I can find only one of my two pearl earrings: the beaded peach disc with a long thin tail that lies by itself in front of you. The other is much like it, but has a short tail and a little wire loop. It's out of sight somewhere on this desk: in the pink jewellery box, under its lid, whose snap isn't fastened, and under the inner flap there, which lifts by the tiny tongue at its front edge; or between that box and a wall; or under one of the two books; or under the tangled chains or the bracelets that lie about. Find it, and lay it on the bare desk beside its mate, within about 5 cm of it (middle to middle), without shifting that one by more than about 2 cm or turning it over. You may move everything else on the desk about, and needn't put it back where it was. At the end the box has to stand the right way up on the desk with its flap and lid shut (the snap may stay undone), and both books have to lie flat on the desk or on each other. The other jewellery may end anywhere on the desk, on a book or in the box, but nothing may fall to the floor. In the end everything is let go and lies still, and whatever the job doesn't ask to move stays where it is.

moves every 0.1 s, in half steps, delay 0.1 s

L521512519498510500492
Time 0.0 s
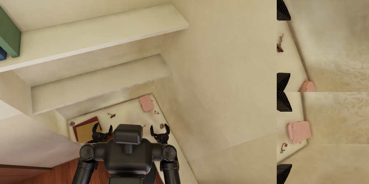C559 R545804354488525596599502512105e555754213 L432805355515526595599501484105e412755217

L544522536498518502492
L552522545500522502493e435558554
L532512528500514500500e444532539
L532514528498514502492
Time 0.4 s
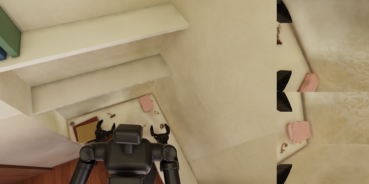C559 R545804354488525596599502512105e555754213 L440809361527527592596502472097e405764224

L546524538496520502493
L555522547500524502494
L532510530500514500500
L530512528500512500492
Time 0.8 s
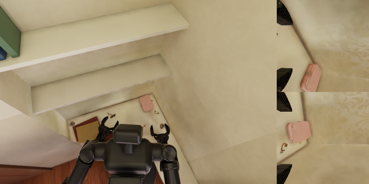C559 R545804354488525596599502512105e555754213 L448813368537530588592502461090e399772233

L544522536498518502492
L552526545498522502494
L532512530500514500500
L532512530500514502492
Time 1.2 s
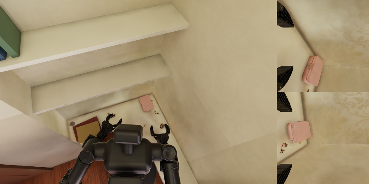C559 R545804354488525596599502512105e555754213 L456817375548531582586502449083e396781245

L546524536496520502492
L550524545498522502494
L530512530500512500500
L532514530500512502492
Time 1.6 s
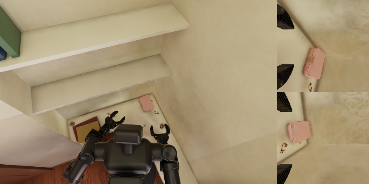C559 R545804354488525596599502512105e555754213 L465822382557533575579503439076e395787257

L546524536498520502492
L550524545498524502494
L528514531498512502500
L530512530498512502492
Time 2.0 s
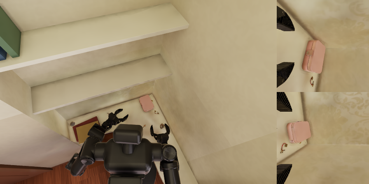C559 R545804354488525596599502512105e555754213 L473826388565535567571502430069e396792268

L544522536498520502492
L551524547500522502494
L530514532500512502500
L532512530498512502491
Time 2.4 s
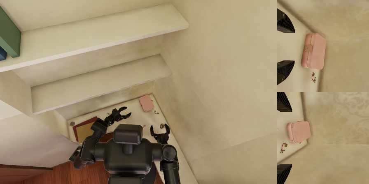C559 R545804354488525596599502512105e555754213 L481830394573537558562502421062e398795281

L544522538498520502492
L551524547498522502494
L530514530500512502500
L532512530500512502492
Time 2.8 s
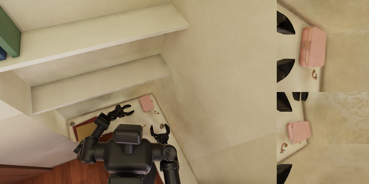C559 R545804354488525596599502512105e555754213 L489834401579539548551501414054e403796294

L542524536498518502492
L544518542498518502494
L530514532498514502500
L525514523500508500500
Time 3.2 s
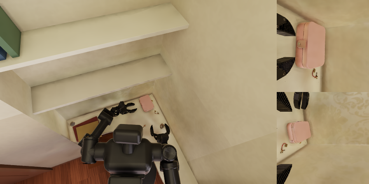C559 R545804354488525596599502512105e555754213 L497839407584540537541500409047e408796306

L523518517
L523518511500504500500
L517512509
L513510509
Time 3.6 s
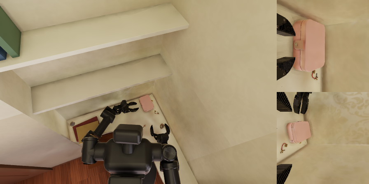C559 R545804354488525596599502512105e555754213 L501842410585540535538500407047e413795311

L512510507
L512508507500502502500e501492520
L510508507e499490522
L508508508
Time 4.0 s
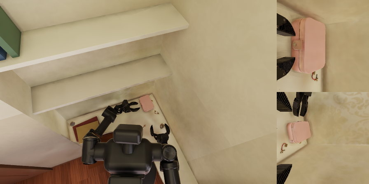C559 R545804354488525596599502512105e555754213 L504844411585541534537500407047e415795314

L506506504500502500500
L506500502
hold
hold
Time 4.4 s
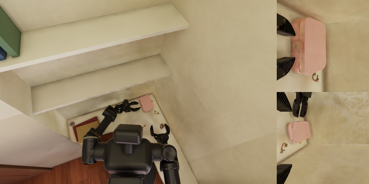C559 R545804354488525596599502512105e555754213 L504845412585541533536500407047e416794316

hold
L514504507
L527510515500498500500
Re548494507 L527508515
Re565492511 L521508511
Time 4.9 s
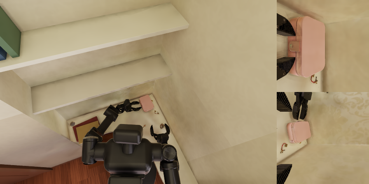C559 R545804354488525596599502512105e556753214 L508846414585541533537500407047e418794318

R494502498 L508504508500498500465
L502502502500500500465e494494508
L500502500500500500474e492494506
L498502502500500502487
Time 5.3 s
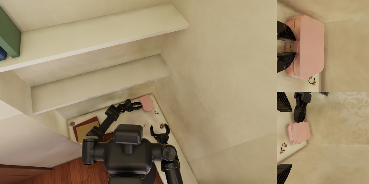C559 R545804354487525596599502513105e561753214 L510846415585540534537500407025e420793320

L498502500500500500487
L496502500500500500487
R472514505504494492493 L488500495
R446526511507486482493 L477500487
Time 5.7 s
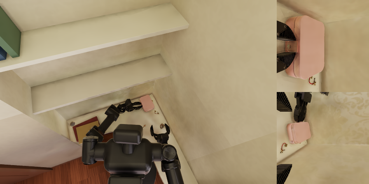C559 R543805354487525596599499514105e564754216 L510846415585540534537500407025e419793319

R447526513505486486494e548536532 L477502487
R447524515507488486490e554538535 L471502482498502500490
R435530515507482480492 L463502474498504500490
R443526513505486486494 L465502476500504500490
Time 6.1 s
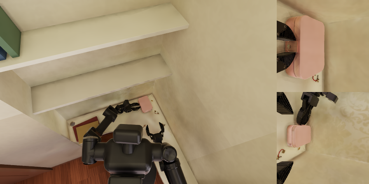C559 R533810356481523596596486523095e569761220 L505846412585541533536500407025e415793317

R447524515507488486490 L463502474500506500490e461494488
R441530515507486482492 L454502468500508500490e455492486
R447526513507486484494e514538533 L458502472500508500490
R447524515507486484491e514538535 L462502470498508500490
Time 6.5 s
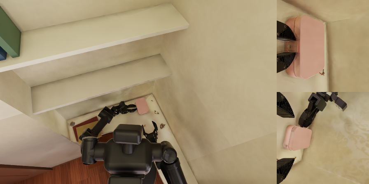C559 R521816359474521594591473531085e570769226 L496846406587541529532500405025e407792314

R441530515507484482492 L456502466498508500490
R447524515507488486494 L458502472500506500490
R447526515507488484491 L458502472500506500490
R441530515507486480492 L454502468500508500490
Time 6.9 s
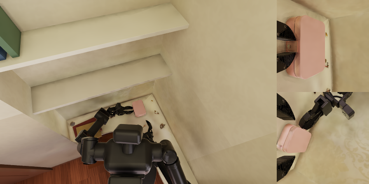C559 R510822361467520592584461538076e570776232 L488846401588541524527500404025e400791310

R447524515505486484494 L458502472500508500490
R455520512505488488490 L465502476498506500490
R461518512507490488492 L467502478498506500490
R464518510505492488495 L471502482
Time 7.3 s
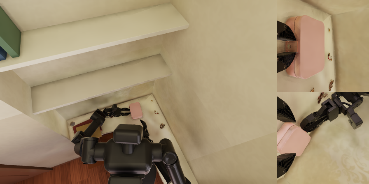C559 R500827363461520590574449544066e569783238 L480846395589541520521500402025e395789308

R470514510503494490500 L477502485500502500490
R476510507502494494500e507514524 L481502487500504500490
R484506505e511510521 L487502489
R494502504 L488502493
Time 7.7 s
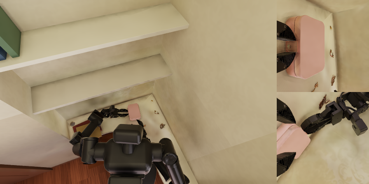C559 R494830365458521588569444546063e568786242 L476846393590541517519500402025e392788306

L485502491
L485502489
L485502489
L485502489
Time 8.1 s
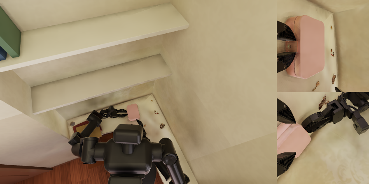C559 R494830365458521588569444546063e568786243 L474846391590541518519500402025e391788305

L489502491
L496502494
L498502496
L498502496
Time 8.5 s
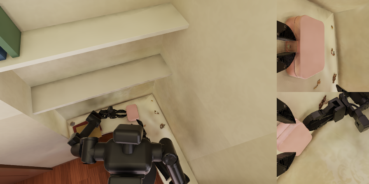C559 R494830365458521588569444546063e569787243 L472846390590541518519500402025e390787304

L498502496
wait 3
L500492498498502506490
L500484498497502514490
L502472502497500524490
L506460504497500528490
L512448505498502530490
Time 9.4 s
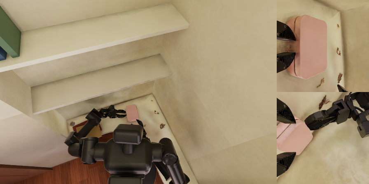C559 R494830365458521588569444546063e569787243 L471844389583553515519498402025e386783305

L514448507496502532490
R504500508502498498500 L520446507496502532490
R507500516 L522446509498502532490
R505500520 L526448509498504532490
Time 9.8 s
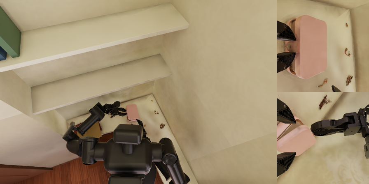C559 R494830366458521588568443546063e569787244 L472836390567573512520498402025e384778313

R499498518e505508516 L529450511498504532490
R495498524 L531452510498502532490
R492498530 L532456508498502530490
R492498534500500500495 L526466509499504522490
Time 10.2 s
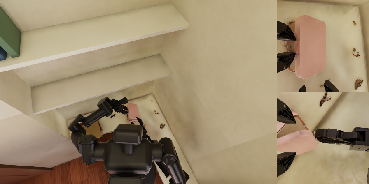C559 R494830370458521588568443546063e569789248 L476828390547588508520498402025e391773329

R492498534500500500495 L520476507499504514490
R493496526502500500485 L508490506500500508490
R495498520502500500487 L506494504
R497500510500500502482 L502498504502500500515
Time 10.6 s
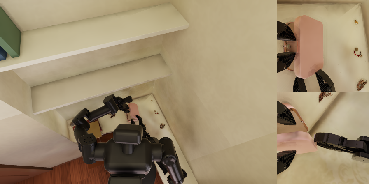C559 R493830376458521588568442546053e567792252 L479825391539592506519498402025e398769338

R496498504500500502487e506502508 L504496504502500500515
R498498500500498500492e508500506 L504496504502500500512
L504496504502500500505
L502496502
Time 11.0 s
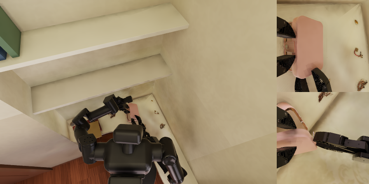C559 R493831377457521588568443547038e568792253 L479825391539592506519499402038e398769338

hold
hold
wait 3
R510492501493506512500 L486488499
R522486505487512527500 L474476495
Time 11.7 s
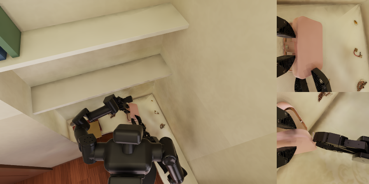C559 R493830377457521588569445547038e567792253 L479824391539592507519499402038e397768337

R530484506488514531500 L472480497502500492500
R532488506487514529500 L480490497501500486500
R532492506485514529500e505494490 L484508495503496480500
R532494506486514531500e508494494 L492514496505496474500
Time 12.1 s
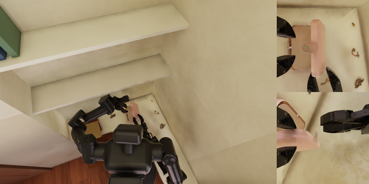C559 R498827379461520590583466544038e565791249 L475821391545589509519500402038e391769332

R534496506487514529500 L492522492503498474494
R536498506488514531500 L492520496505496474494
R534502506488514531500 L490522497505496472493
R536506506490514531500e508496498 L488522495503496472495
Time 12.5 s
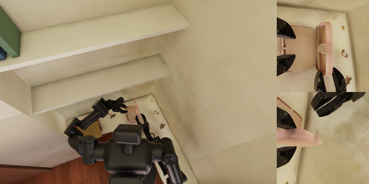C559 R505826380465521592592491537038e565790247 L474823391562577514520501402034e385775319

R532512504490514531500e514498501 L488524497503496474494
R532518504487512529500 L490522497503496474500
R530516506490512531500 L488524497503496474495
R532518504490514531500 L488524497505496474500
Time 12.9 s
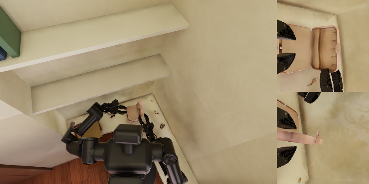C559 R512827381469520593595516528038e565790247 L474826391576563518522501402028e382779308

R528524503488514531500e504500504 L490526497503496478495
R526524505490514531500e513502509 L494526498501496480500
R520526503491510528500 L502524500501498486500
R514524501493508524500 L504526498500498492500
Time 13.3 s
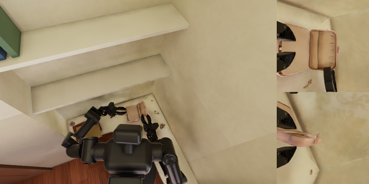C559 R518831382474520594590540516038e565790247 L472831391584550521524501403023e383783301

R512520501495508518500 L506520498
R506512502497504510479e519502513 L506518498
R502506500498502502479e531500516 L506516500
R496502500500498498484 L506514502
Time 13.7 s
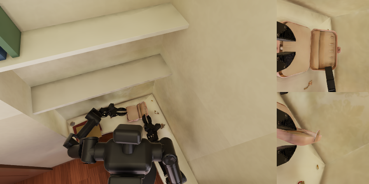C559 R520833383476520595586550511030e564791247 L474834391585548522525500403023e385785300

R498508498498500500489 L506514502
R500510496498500500490 L506512502
R500510496498500498490e516498507 L504508500
R500508498e517498509
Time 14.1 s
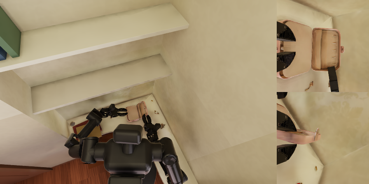C559 R520833383476519595586550511027e567791249 L475837391585548522525499403023e387786301

R500508498
R500510498
R500510498
R500510496
R500510496
R500508498
R500508498
R500510498 L502510498502500498500
R500510498 L504520494
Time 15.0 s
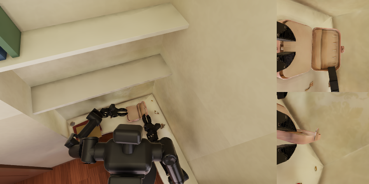C559 R520833383476519595586550512027e568790250 L475837391586547522525500403023e387786301

R500510496 L504526492
R500510496 L502520494
R500510498 L502514498
R500510498 L502512498
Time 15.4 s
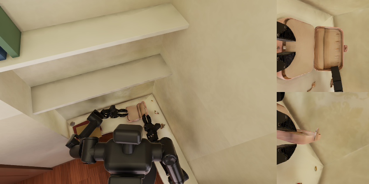C559 R520832383476519595586550512027e568790250 L476841391586546522525500403023e388787300

R500510496 L502510498
R500510496 L500510500
R500508498 L500508500500500500483
R500510498 L500508498498500500482
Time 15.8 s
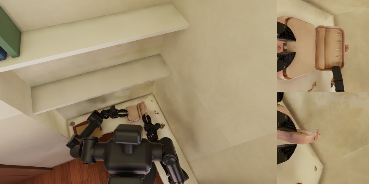C559 R520832383476519595586550511027e568790250 L476842391586546522524501403021e389788301

R500510496 L498506498498500502487
R500510496 L498504498
R500510496 L498506498
R500510496 L498506498
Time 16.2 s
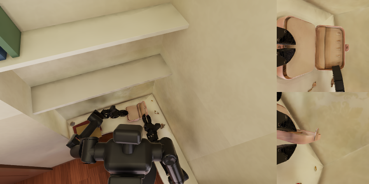C559 R520832383476519595586550511027e568791250 L476842390586546521524500403007e389788301

R500510496 L498506498
R500510496 L500498498498498506500
R500510496 L502490500499498510500
R500510496 L504480500497500516500
R500510496 L506474500497500522500
